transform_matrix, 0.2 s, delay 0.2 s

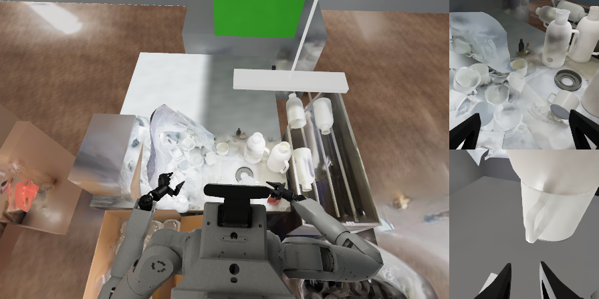R 398 -204 281, 33 90 28, -94 35 -3, 26. L 392 295 359, 76 -55 -34, -59 -81 0, 83. Camera -47 21 1521, 47 2 -88, 3 -100 0
right matrix: 0.123 -0.936 0.329 0.398 0.251 0.350 0.902 -0.204 -0.960 -0.028 0.278 0.281; gripper: 0.026
left matrix: 0.275 -0.589 0.760 0.392 -0.200 -0.808 -0.554 0.295 0.940 0.000 -0.340 0.359; gripper: 0.083

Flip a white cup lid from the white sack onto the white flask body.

right matrix: 0.111 -0.938 0.328 0.383 0.241 0.346 0.907 -0.239 -0.964 -0.022 0.265 0.283; gripper: 0.028
left matrix: 0.272 -0.593 0.758 0.393 -0.205 -0.805 -0.556 0.298 0.940 -0.004 -0.340 0.361; gripper: 0.084
